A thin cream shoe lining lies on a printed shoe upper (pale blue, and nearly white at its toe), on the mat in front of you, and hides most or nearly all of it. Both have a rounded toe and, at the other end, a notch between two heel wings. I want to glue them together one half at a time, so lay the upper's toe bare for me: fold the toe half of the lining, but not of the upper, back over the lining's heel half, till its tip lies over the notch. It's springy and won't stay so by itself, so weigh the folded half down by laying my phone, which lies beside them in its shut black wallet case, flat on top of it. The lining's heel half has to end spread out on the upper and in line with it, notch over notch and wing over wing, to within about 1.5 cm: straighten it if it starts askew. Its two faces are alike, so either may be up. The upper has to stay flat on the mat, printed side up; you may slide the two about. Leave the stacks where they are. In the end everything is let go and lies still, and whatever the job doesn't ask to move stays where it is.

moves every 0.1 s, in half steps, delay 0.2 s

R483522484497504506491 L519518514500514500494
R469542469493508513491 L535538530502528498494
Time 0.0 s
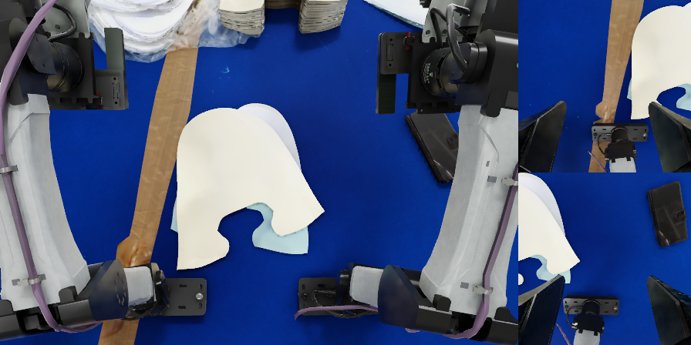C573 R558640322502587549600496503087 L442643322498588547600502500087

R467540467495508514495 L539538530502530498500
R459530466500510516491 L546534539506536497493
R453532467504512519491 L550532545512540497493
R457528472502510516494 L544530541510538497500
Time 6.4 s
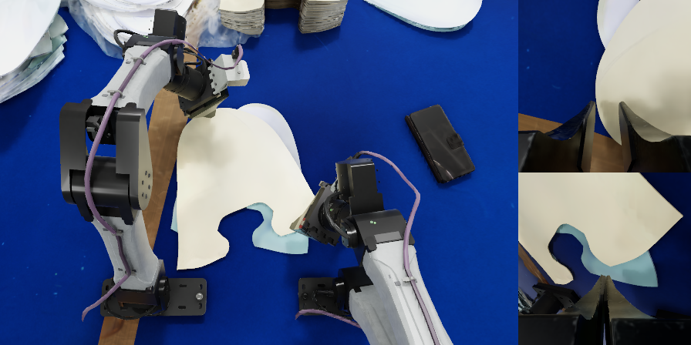C573 R521707287461588528578547460000 L479712349556583509522496403025

L501522514
L501522514
L500516516
L500510516
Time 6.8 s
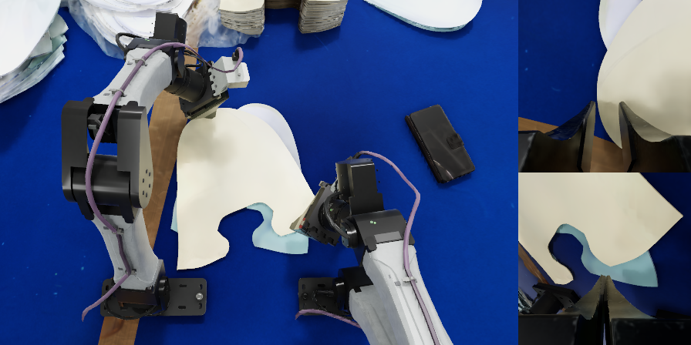C573 R521707287461588528578547460000 L479714350556583510522497403025

L500506516
L501506514
L501506514
L501506514
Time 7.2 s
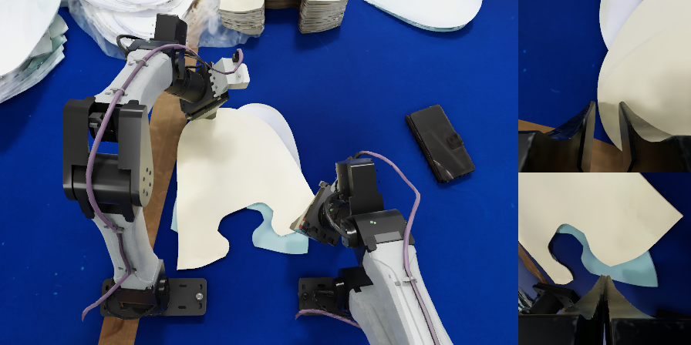C573 R521707287461588528578547460000 L479715350556582510522497402025

L501506510
L499504508
L500502504
hold
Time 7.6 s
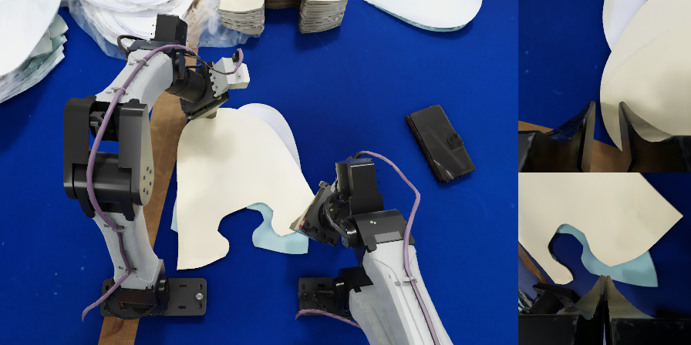C573 R521707287461588528578547460000 L479716351556582511522498402025

hold
hold
hold
L500500498498500502476
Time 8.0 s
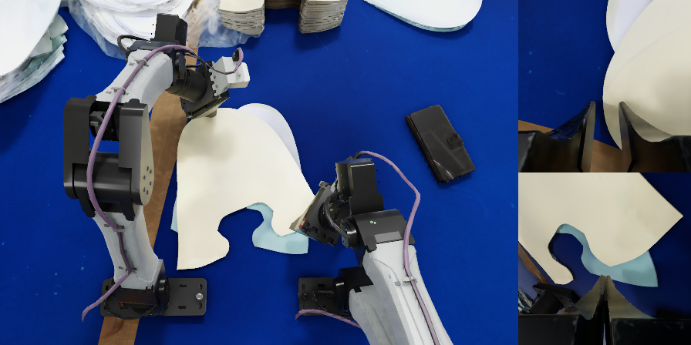C573 R521707287461588528578547460000 L479716352556582512523499403025

L500500498498500502476
L498500500500500500489
L498498502500500500492
L498498502500500500492
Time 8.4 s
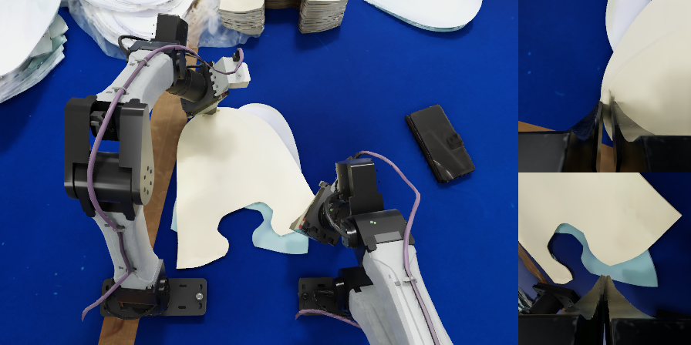C573 R521707287461588528578547460000 L479716351556582512523498403009

L498498502500500500492
L498482502
L498464502
L498448500
L498434500
L498442498
L498450500
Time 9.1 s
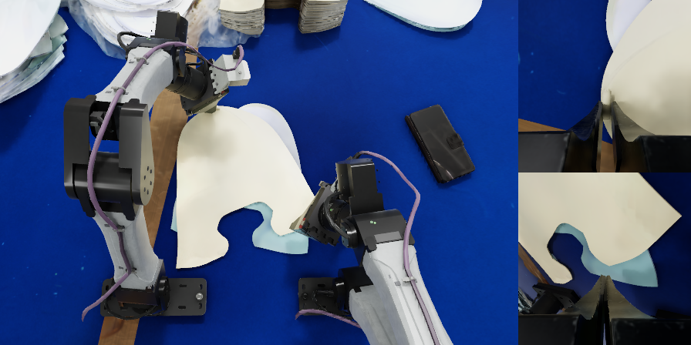C573 R521707287461588528578547460000 L479714352556582511523497403009

L498458500
L500458502506500501492
L500458504508500501492
L499458506508500501492
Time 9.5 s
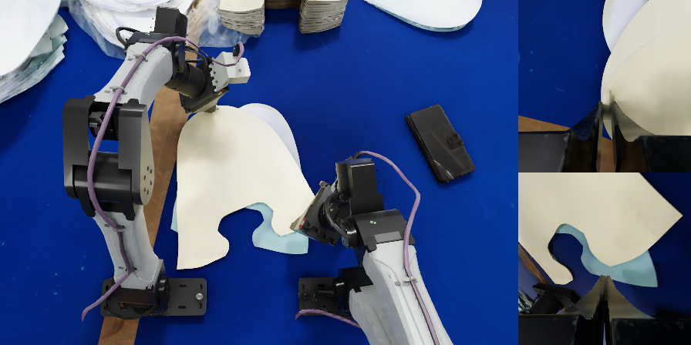C573 R522707287462588528578547460000 L479713351556583509523495403009

L499460506508500499492
L499466506508500499492
L500482504
L500496502
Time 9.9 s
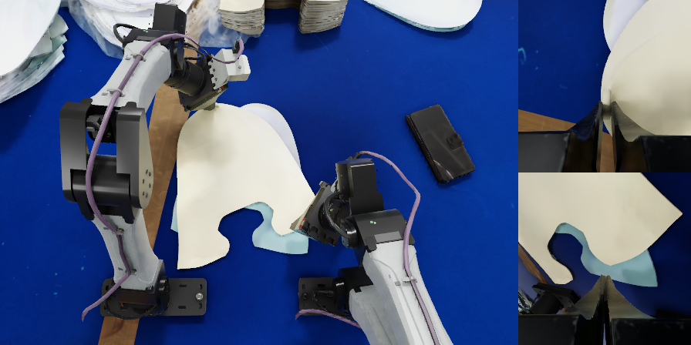C573 R522707287462588528578547460000 L479709351555583510523497403009

L500504500
L500506500
L500506500
L500504500
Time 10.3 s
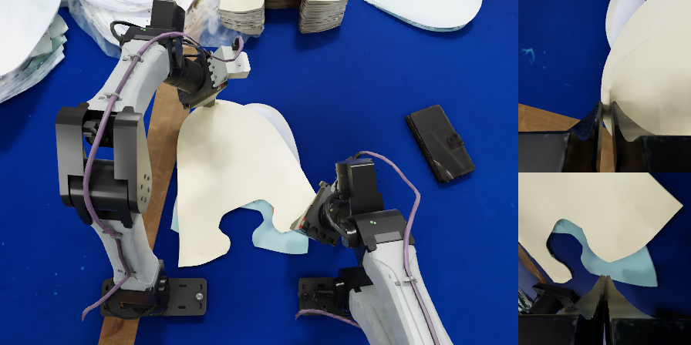C573 R522707287462588528578547460000 L479707352556582512523499403009

L500504500
L500504500
L500504500
L500504500
L500504500
L512504501500506500492
L522504500500514500492
L534504499500520500492
L540506498498524500492
L541516492494526499492
L539524490492526501492
L540526486490526501492
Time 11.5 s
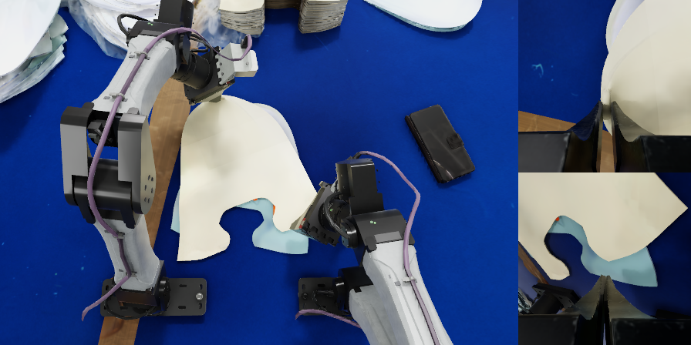C573 R522707287462588528578547460000 L483704353556582511515502401009

L542522486492526499492
L540522486492526499492
L540522486492528499492
L540522486490528499492
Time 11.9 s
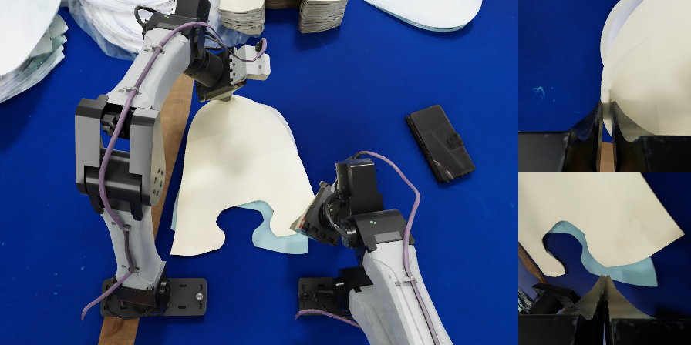C573 R522707287462588528578547460000 L489705354556583504504502400009

L542522484490528499492
L542522480490528499492
L542524480488526497492
L530524481488520497492
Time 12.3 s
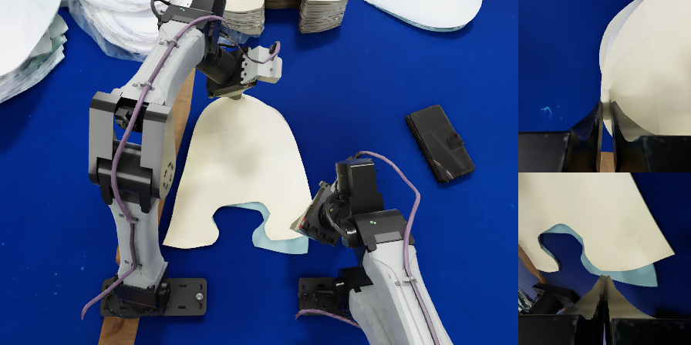C573 R522707287462588528578547460000 L494705354556583498493503400009

L526524481488518497492
L524524480488518499492
L528522483490518499492
L524522482490516499492
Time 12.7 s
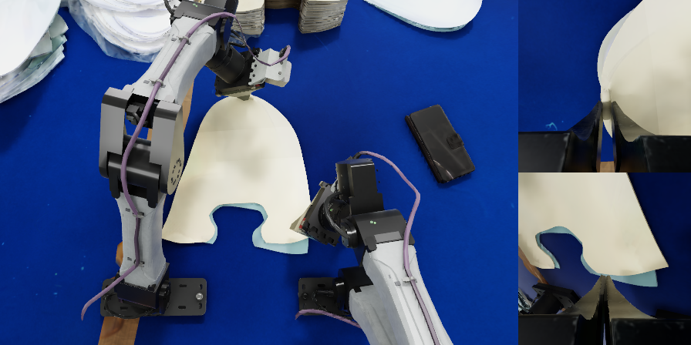C573 R522707287462588528578547460000 L498705354555583494485503401009

L522524480488514499492
L520524482488514499492
L524526482488516499492
L524526480488516499492
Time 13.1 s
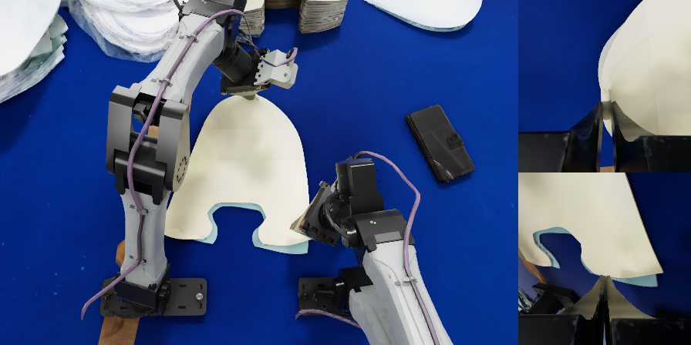C573 R522707287462588528578547460000 L501705354555583490478503402009

L520526480488512499492
L512524481488510499492
L508524483488506499492
L508524485488506499492
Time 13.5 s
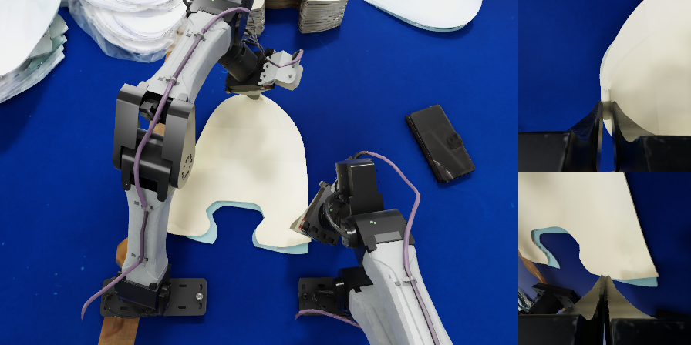C573 R522707287462588528578547460000 L503705354554583488474503404009

L508526483488504499492
L508526485488504499492
L506522484490504499492
L505512488494504499492
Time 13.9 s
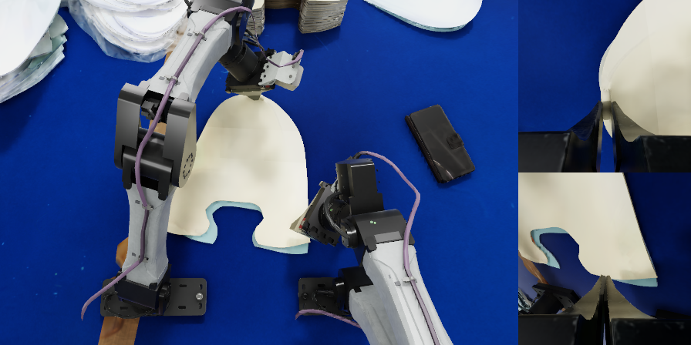C573 R522707287462588528578547460000 L504706354554583486473502404009

L505502492
L502498496
hold
hold
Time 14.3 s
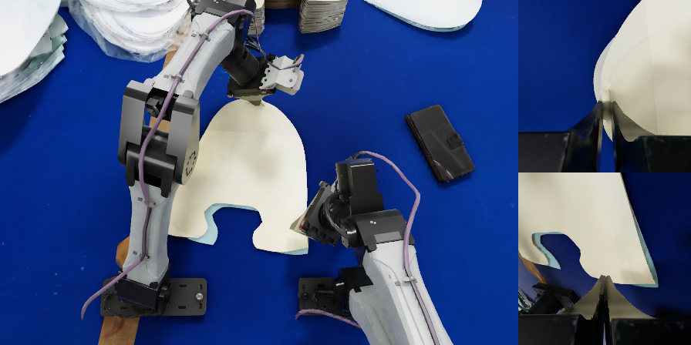C573 R522707287462588528578547460000 L504708352554582482471499404009

hold
L499498494500494500492
L499498488500490500492
L499498488500490500492
L502488498504492498492
L505474511510494497492
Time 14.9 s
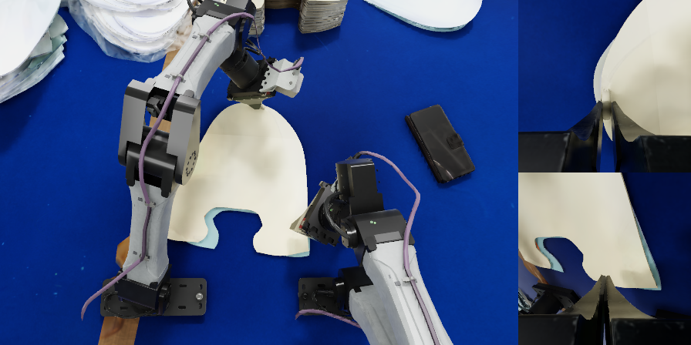C573 R522707287462588528578547460000 L504710350553582480471495404009

L505472513510494497492
L503472512510496497492
L503470512510496497492
L503472510510496497492
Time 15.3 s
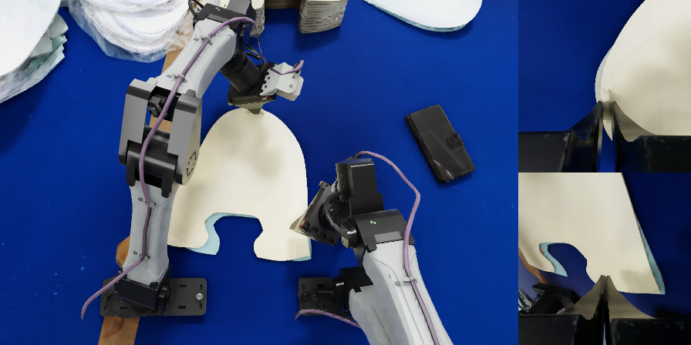C573 R522707287462588528578547460000 L504711349553582479473493404009

L501478506508498497492
L502490504
hold
L500508500
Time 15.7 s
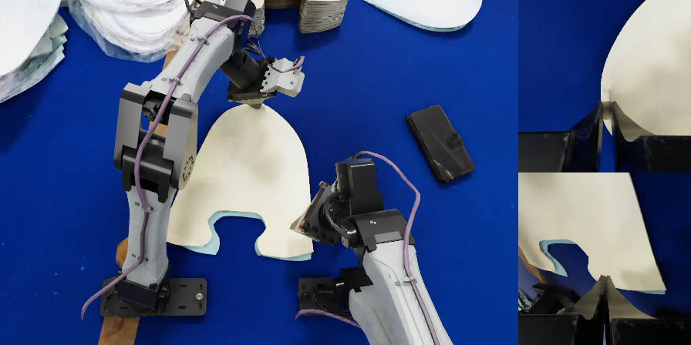C573 R522707287462588528578547460000 L505707350555582484474498403009

L498508498
L498508498
L498508498
L500506500
